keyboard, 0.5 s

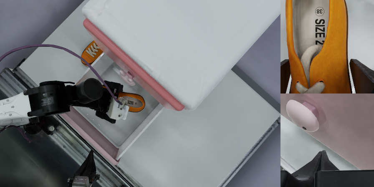R -185 682 -184, 8 17 98, 100 -1 -8, 0. L -79 647 13, 73 68 -10, -21 9 -97, 72. Camera 870, 0 100 6, 100 0 0

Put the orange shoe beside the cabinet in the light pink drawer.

L> d12 f37 w13 e4 l1 x42
